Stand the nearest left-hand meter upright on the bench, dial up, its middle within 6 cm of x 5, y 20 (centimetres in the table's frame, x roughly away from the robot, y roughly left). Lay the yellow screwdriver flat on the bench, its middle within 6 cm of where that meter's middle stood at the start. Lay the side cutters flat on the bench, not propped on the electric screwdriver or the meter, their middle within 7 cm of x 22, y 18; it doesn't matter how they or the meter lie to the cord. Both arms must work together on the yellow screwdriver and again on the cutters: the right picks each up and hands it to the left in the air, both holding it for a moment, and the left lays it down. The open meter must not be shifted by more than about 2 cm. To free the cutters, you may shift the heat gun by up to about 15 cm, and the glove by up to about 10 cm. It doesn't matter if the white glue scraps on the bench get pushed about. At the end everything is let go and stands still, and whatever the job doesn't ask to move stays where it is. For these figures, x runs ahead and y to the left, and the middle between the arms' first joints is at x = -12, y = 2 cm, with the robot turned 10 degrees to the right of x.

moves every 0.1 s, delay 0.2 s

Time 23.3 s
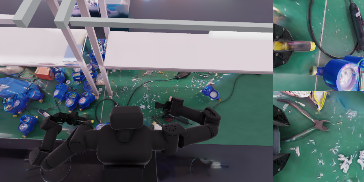C563 R568833363490599502513500599060e614718306 L394828339557582508512501401020e376741260

R524502497 L491511498
R516501497 L494506499
R514501497 L495506499
R514502497 L496506500
R516502498 L496507499
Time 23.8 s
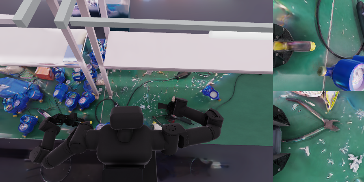C563 R574833362490599502513500599060e616716304 L390832339557582508513500401020e376742263

R515502498 L496506500
R515501498 L496506500
R515501497 L497505500
R514501497 L497504500
R511502497 L498503500
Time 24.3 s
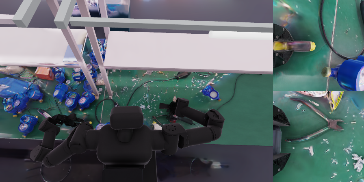C563 R577833362490599501513500599060e617715303 L389835338557582508513500401020e376743264

R509502498
R508502498
R508502498
R507501497
R507501498
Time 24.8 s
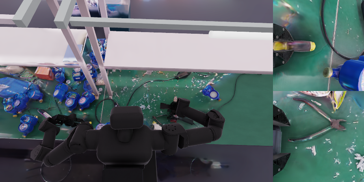C563 R578833362490599501513500599060e617715302 L388836338557582508513500401020e376744265

R505501498
hold
hold
hold
R496500497501500504532 L500500500500500500537
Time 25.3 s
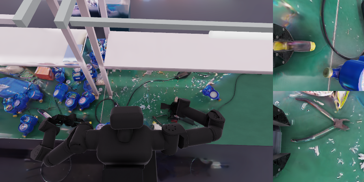C563 R580833362491600501514500599061e617714301 L388836338557582508513500401020e376744265

R491499495501501507532 L500500500500500500537
R484498492502502512525 L500500500500500500532
R477496492503503516510 L500500500500500500515
R477496489503504517500 L498489499
R475497489503503518500 L496479499
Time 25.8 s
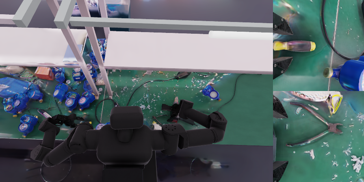C563 R575833358476597504517500598092e618712298 L388836338557582508513500401055e376743264

R476498489502503516500 L497470502
R480499490502503514500 L500466504
R481499493502502512500 L501467505
R484504494501502509500 L504473509
R483505497502501507500 L507479511
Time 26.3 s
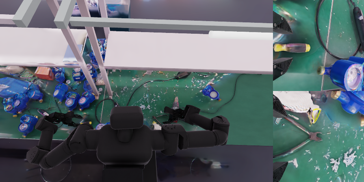C563 R565832354453587511523500597092e620711294 L387822340557582508513500401056e374739261

R481505498501500507500 L508481512
R483504499501500506500 L507485509
R486503500501500505500 L506488507
R489501501501500503500 L504493503
R490502502 L503494503
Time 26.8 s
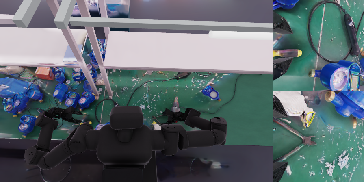C563 R560835352446583513525500597092e619714294 L391814345557582508513500401056e373737261

R489503503 L503494503
R488503503 L503493504
R489503503 L503494504
R490502503 L503494504
R490503503 L503494504
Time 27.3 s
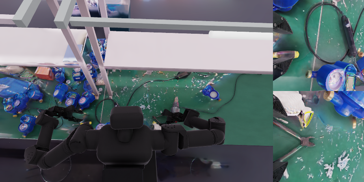C563 R558837352445583514525500597092e618716295 L392812347557582508513500401056e372736261

R490502503 L502494503
R491500502 L501496502
R493499502 L501497501
R493498503
R493498503
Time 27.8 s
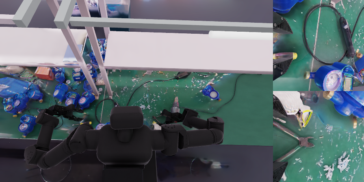C563 R557839352446583514525500597092e618717296 L393810348557582508513500401056e372736261

R493497503
R493497503
R494497502
R496498502
R497499502
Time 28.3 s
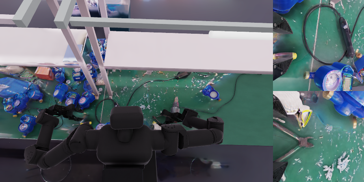C563 R556839353445582514525500597092e618717296 L393810348557582508513500401056e372736262

hold
hold
hold
hold
R501499500500500500460 L508499502
R501499500500500500460 L515498504
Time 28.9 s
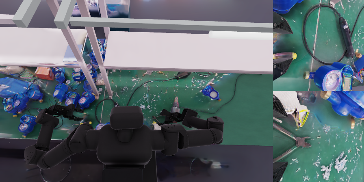C563 R555838353444582514524500597092e618718297 L393809348557582508513500401056e372736262

R502498500500500500460 L524497507500501500500
R503498498499500500460 L528497508500502500500
R503498498499500500460 L530495510
R503497499500501500460 L530495510500502499500
R502497499500500500460 L530495510
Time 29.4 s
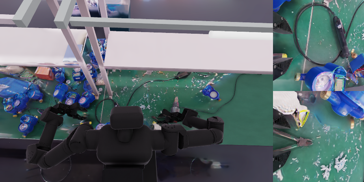C563 R556838353444582514524500597050e618717296 L404808350557582506512500401056e372737263

R500498500500500500460 L530495510501502499500
R497489500 L530495510
R494478501 L530495510501502499500
R488469506501498501490 L529495509
R484466509501497501490 L527496509500502500500
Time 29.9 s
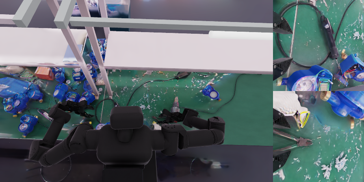C563 R556834353445582514525501597050e618715295 L419806354559581505509499400056e373739266

R486473508501497501490 L519497507e497501511
R483478512501495501490 L520496508501502500500
R479479515500493500490 L525496508
R471477521501491501490 L530495509501502499500
R469479521502490501490 L530494510501503499500
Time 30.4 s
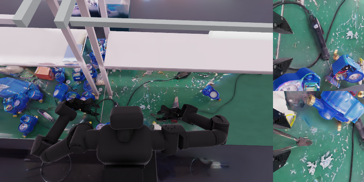C563 R549823357444582509518502598050e619711296 L430804357559581504507499400056e373741272

R469481520502490501490 L530494511
R468481519501490501490 L531494511501502499500
R467483518501491501490 L532495511
R467484517501493501490 L531496511501502499500
R466486513501494501490 L532497510
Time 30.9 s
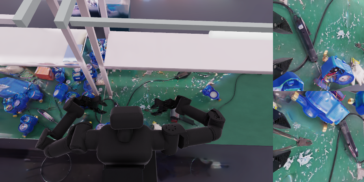C563 R535814366443582500501501600050e615716305 L445802361560580502504499400056e376746281

R465487511501494501490e487516517 L531498510
R463490507501495500490e486517516 L532499510500502499500
R460491503500497501490 L531501510
R460493499 L530503510
R461493500 L530504509
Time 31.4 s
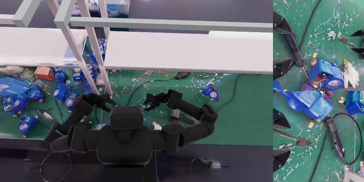C563 R517810372443582496494501600050e608723315 L461802366561580501502499400056e383753291

R461494499 L530506510
R462494498 L528507510501501499500
R475495498 L518505506
R479495499 L515505505
R480497500 L515506506
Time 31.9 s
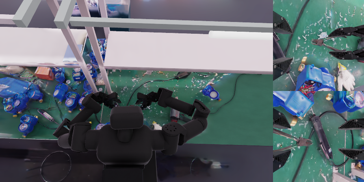C563 R502808372443582495493501600050e602728322 L473804368561579500501499400056e390758297

R478496499e487511506 L515506505
R483497499e490510504 L511505505
R489498498 L507503504
R490498497 L506502503
R491498499 L505502503
